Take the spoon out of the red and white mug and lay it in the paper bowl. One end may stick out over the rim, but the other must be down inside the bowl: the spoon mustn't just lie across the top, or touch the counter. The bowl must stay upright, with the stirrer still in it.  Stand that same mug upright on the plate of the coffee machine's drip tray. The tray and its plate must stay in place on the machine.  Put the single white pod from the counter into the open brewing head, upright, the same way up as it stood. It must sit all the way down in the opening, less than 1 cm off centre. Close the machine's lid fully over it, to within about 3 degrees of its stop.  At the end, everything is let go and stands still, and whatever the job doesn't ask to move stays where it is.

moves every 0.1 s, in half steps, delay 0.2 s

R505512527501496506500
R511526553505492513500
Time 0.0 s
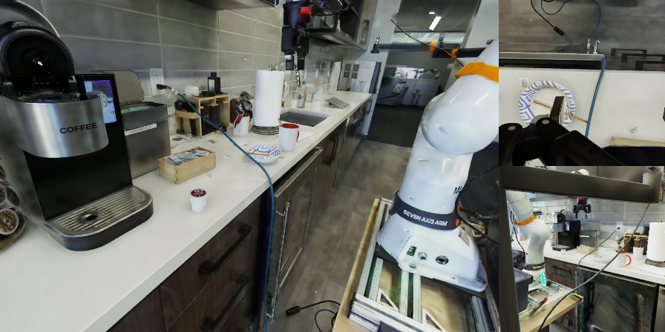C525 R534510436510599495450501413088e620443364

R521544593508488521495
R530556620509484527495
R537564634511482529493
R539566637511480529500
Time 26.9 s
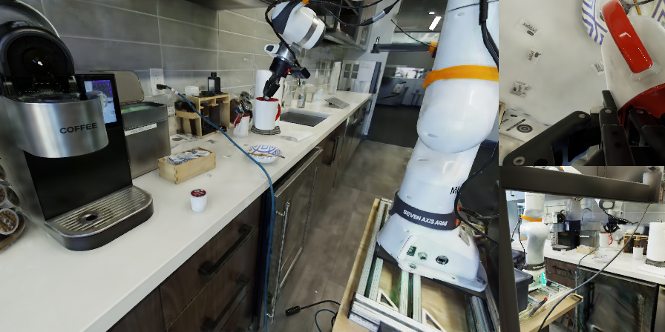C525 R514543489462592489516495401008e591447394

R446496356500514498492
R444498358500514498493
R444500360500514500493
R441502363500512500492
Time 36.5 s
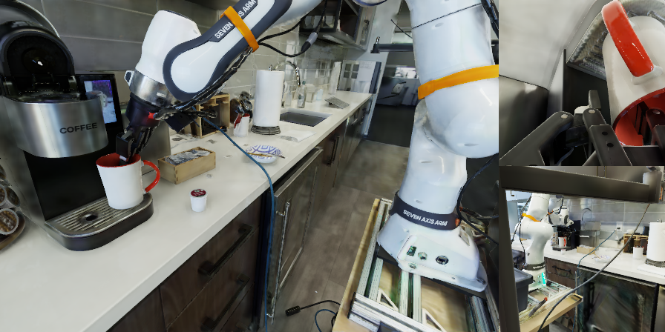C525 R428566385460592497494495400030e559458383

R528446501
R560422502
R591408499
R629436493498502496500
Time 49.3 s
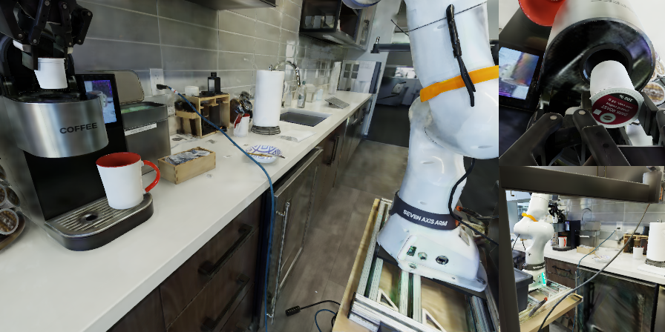C525 R417510357468594509473500404044e556459374

R497508506
R495502506
R496500504
R494500503
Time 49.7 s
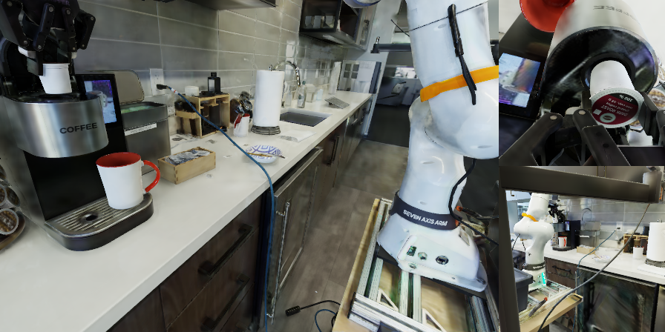C525 R418512357469595510473501404044e556459374

R494500503
R494500503
R496500502
hold
hold
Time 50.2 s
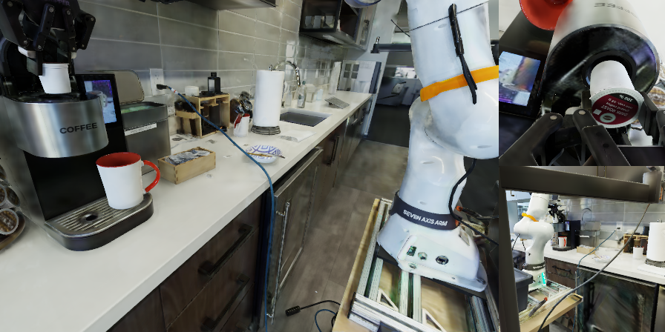C525 R417512357468594510473501404044e556459374

R498506500
R496512500
R496522500498502500490
R496528498
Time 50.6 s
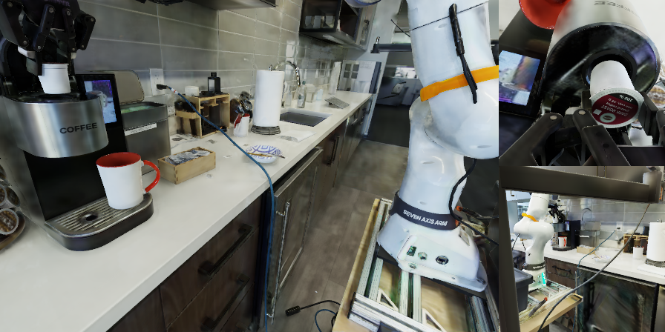C525 R417512358467594510473500404044e557459374

R496528498
R498526498
R498524498
R500522500
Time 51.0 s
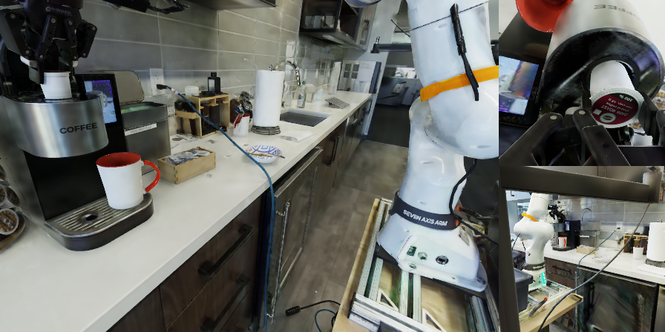C525 R417515358467594509472500404044e557459374

R500522500
R502520500
R502512500
R502506500
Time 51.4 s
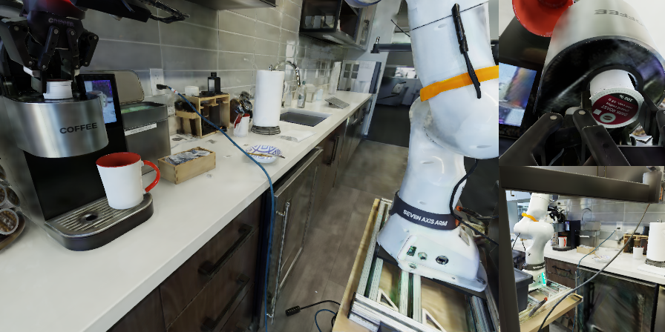C525 R417519357467594509472500404044e557459374

hold
hold
hold
R500500500500500500519
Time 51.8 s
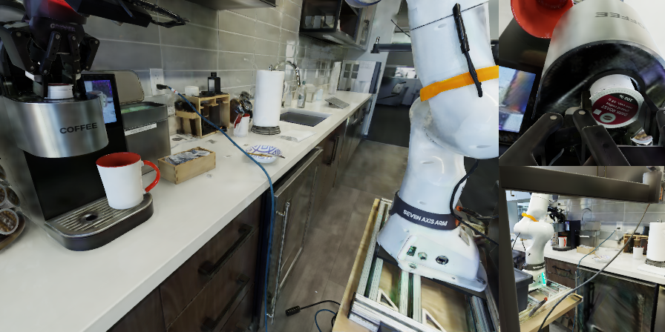C525 R417520358467594509472500404044e557459375

R500500500500500500519
R500500500500500500519
R500500498500500500513
hold
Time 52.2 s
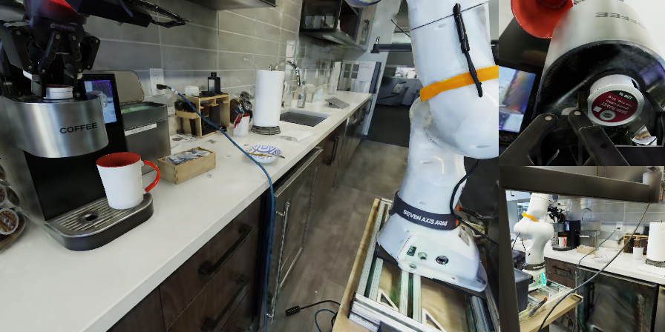C525 R417520358467594509472500404054e557459375

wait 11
R508476497
R517452496
R534424499502494502480
R552404503502488504480
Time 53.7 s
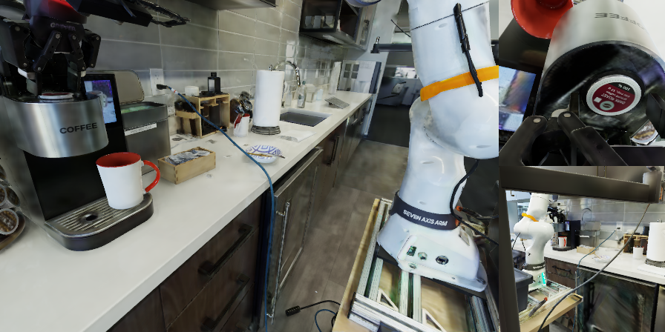C525 R417519357467594509472500404063e558458374

R566396525502472516460
R578398548503458526464
R571416575504452539467
R563438593505452547476
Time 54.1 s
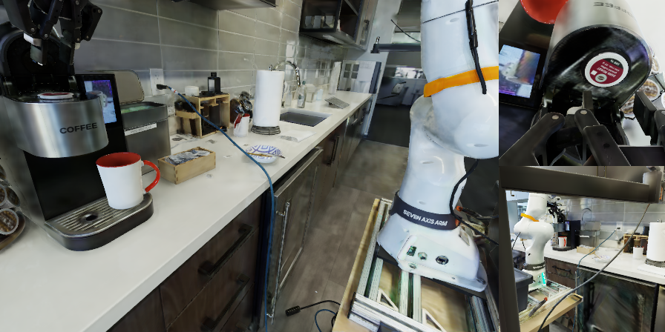C525 R420505358459591506479498402037e566453374

R547460597507452553480
R531476592505454551489
R523488573506466539500
R495492566505468535500
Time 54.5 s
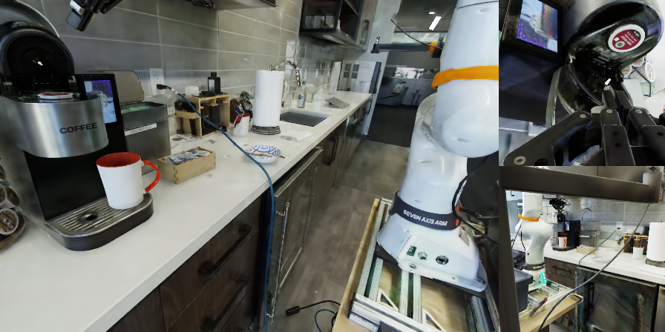C525 R425493369438578492505494400005e583445373

R483494547503472528500
R461494550499468530500
R456496540499472526490
R421500550495466532498
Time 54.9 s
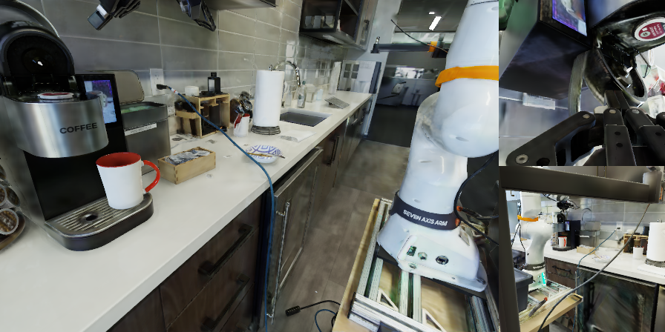C525 R426491380427566482520495402002e588444373

R386500559490458537498
R358502572488452543500
R341502587485448545500
R338504568486452543500
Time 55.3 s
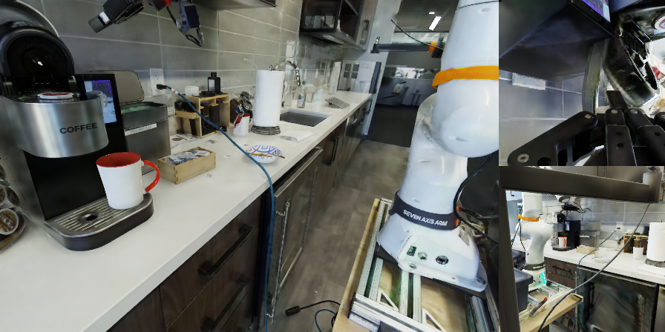C525 R420492387422554468535495407000e581446377

R341502542486458541500
R364498492491470533500
R388494453493480525500
R413488427496488520500
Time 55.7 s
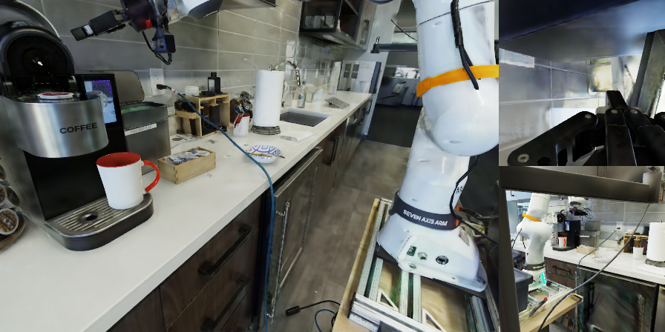C525 R402496397424540449554496416000e563457389

R430482419496492516500
R447480446499496512500
R462480476499498510500
R472484499499498510500
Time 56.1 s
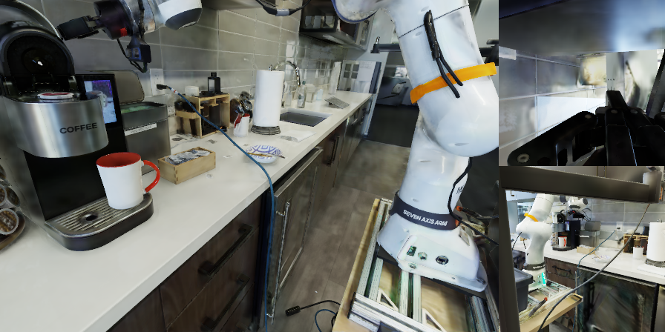C525 R392498387425534443560497420000e554464391

R477486510499500508500
R479488510499500508500
R481488508499500508500
R483490506499498506500
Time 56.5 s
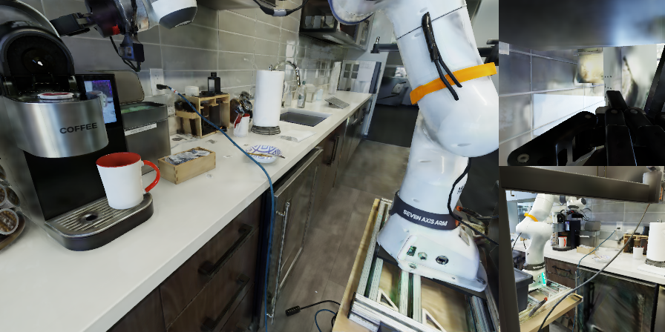C525 R390497384425534443560498420000e552465390

R488492503
R492494499
R498496498
R502498496
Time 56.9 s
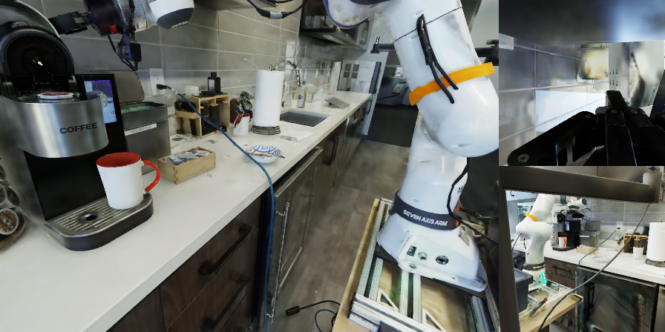C525 R388496386424532443560499420000e551467391

R504498496
R506500497
R506500497
R524488484
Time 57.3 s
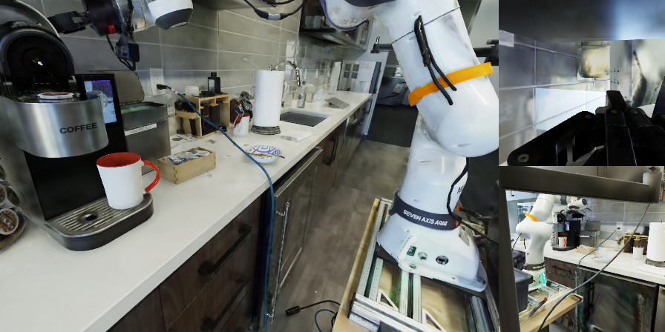C525 R387496385424531443560500420000e550467391

R543476472
R566464460
R585462452
R602472448
R612484445503502494500
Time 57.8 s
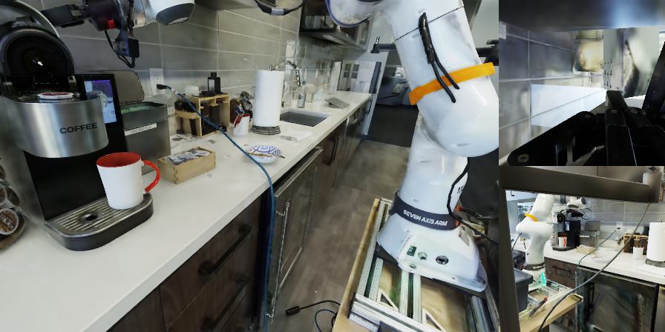C525 R389492382424529442561500421000e553465390

R616504443505504494500
R618518444505504494500
R616536443505506494500
R612550447507506493500
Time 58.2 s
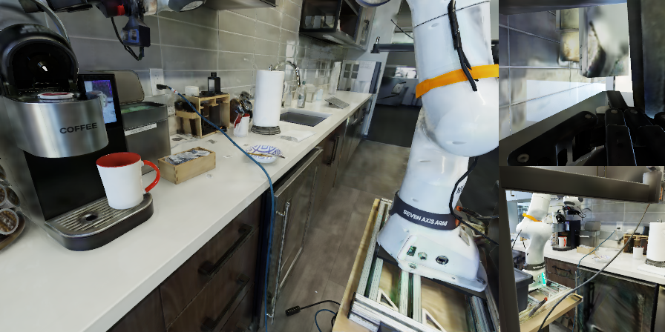C525 R400486374425527440562499422000e563456386

R605566450507506493500
R601574454507506493500
R588586461507506495500
R580594466507506495500
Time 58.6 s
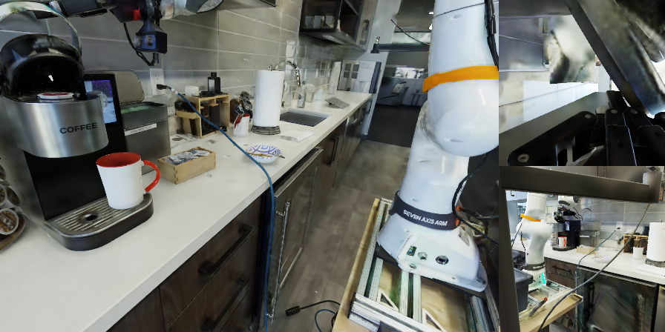C525 R411490364425527440562499422000e573450381

R563596476507506495500
R548592483507506495500
R535576493505506494500
R528562501505506494500
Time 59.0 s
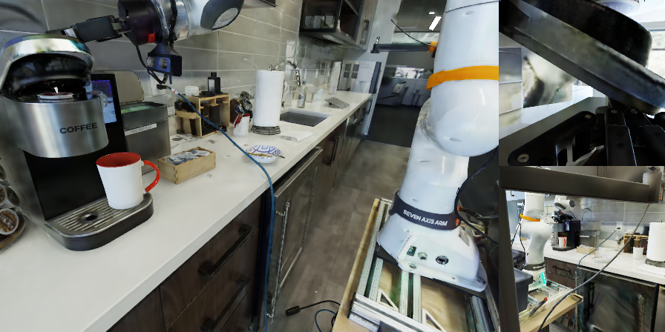C525 R419500358425528440563499422000e578447378

R522552504505508494500
R518552506505506494500
R515544508507506495500
R513538507507506495500
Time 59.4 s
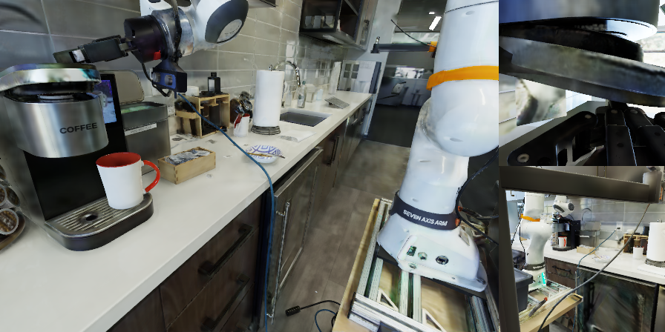C525 R422507356425528440562499422000e578447377

R511530509504506496500
R509526509504506496500
R511526509504506496500
R511526509505506494500
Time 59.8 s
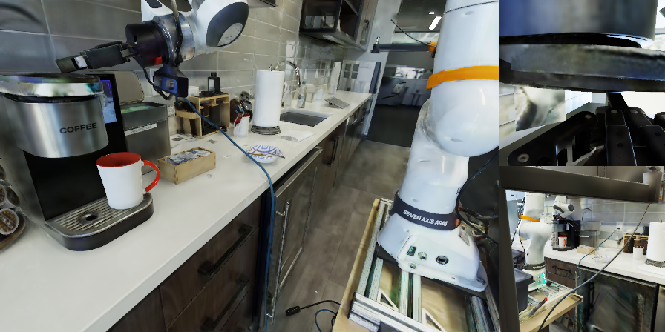C525 R422509356425528440562499422000e577447377

R511522507504506496500
R512520505504504496500
R512520505
R512520505
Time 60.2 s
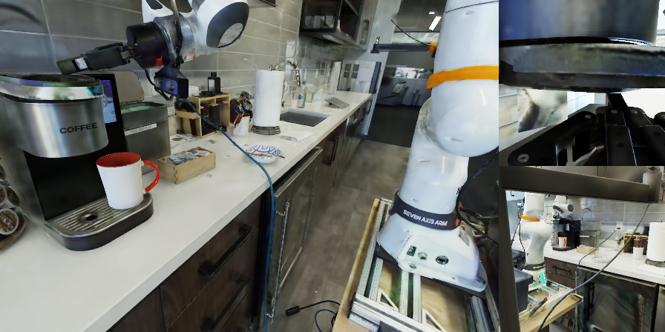C525 R422510356424529442561500421000e577447377

R512520505
R517500508
R525478513
R542448518505502492514
R556418524505504490513
R581408530510510481540
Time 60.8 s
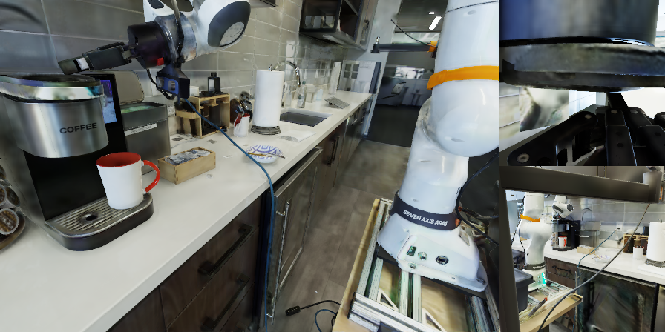C525 R423509357424530443560501420001e579447376

R605412535515514473540
R609432533517516470540
R605448531515516471540
R576470522510512479540
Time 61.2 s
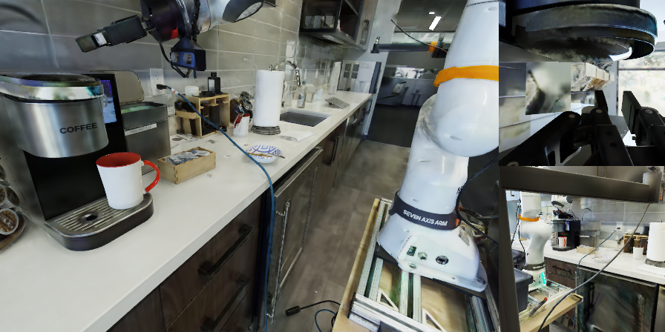C525 R431499361424539448557501418025e589444371

R549488517503508486540
R527500511501506492540
R513504509499504494532
R507500509499502494524
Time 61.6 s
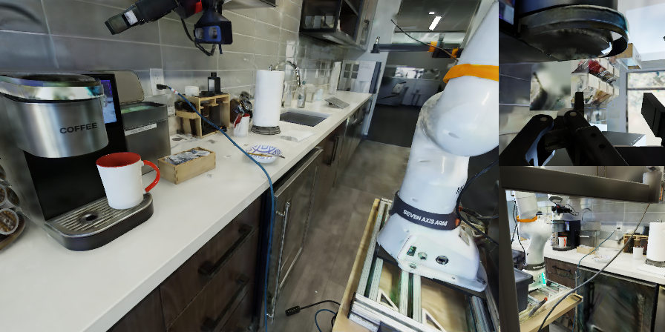C525 R441494363425548454553501415060e601442366

R505494507498502496515
R504492504498502496506
R504490500
R502492498
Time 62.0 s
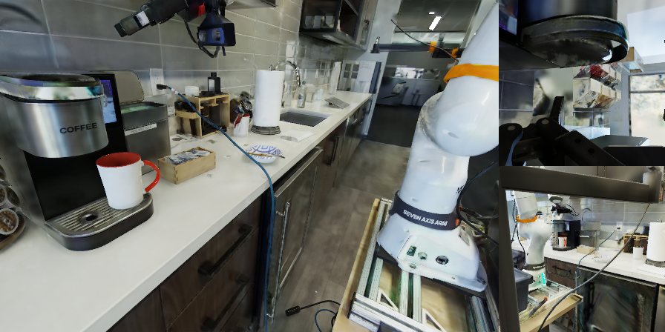C525 R442495364426550455552500414088e602442365

R500494496
R500498496
hold
hold
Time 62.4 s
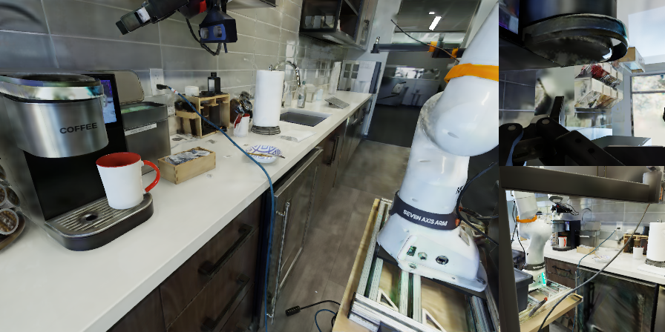C525 R443494365426550456551500414088e602442365

hold
hold
hold
hold
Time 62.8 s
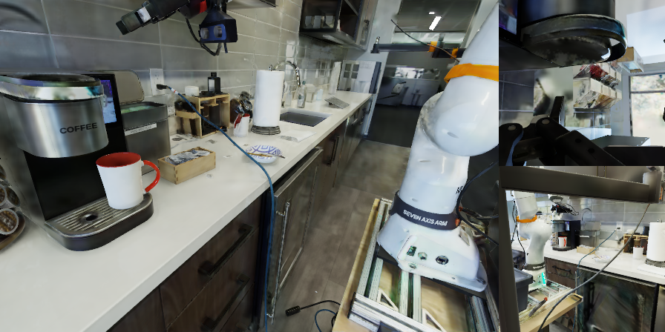C525 R443494365426550455551499414088e603442365

hold
hold
hold
hold
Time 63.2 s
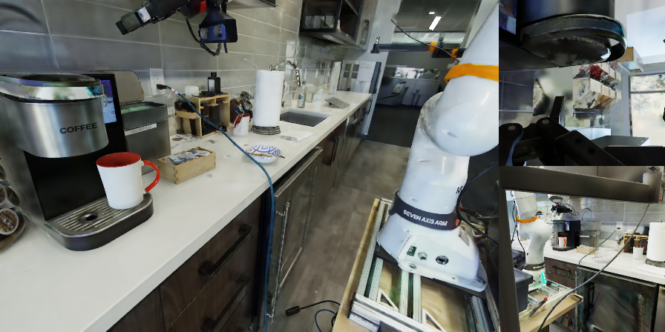C525 R443494364426550455552499414088e603442365

hold
hold
hold
hold
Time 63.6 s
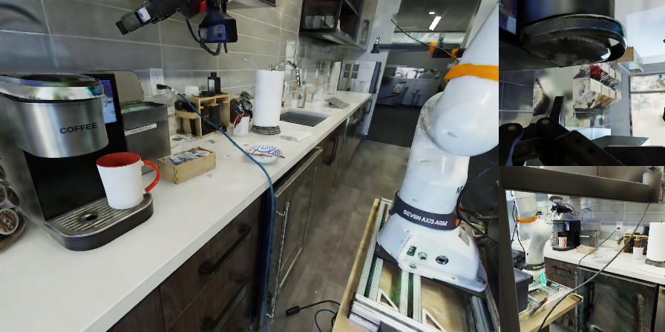C525 R443494364426550455552499414088e603442365

hold
hold
hold
hold
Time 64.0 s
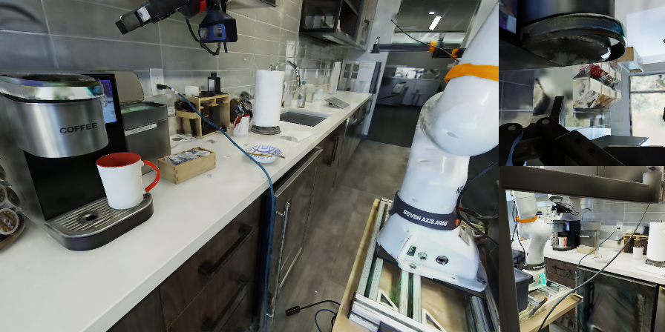C525 R443494364426550455552499414088e603442365

done
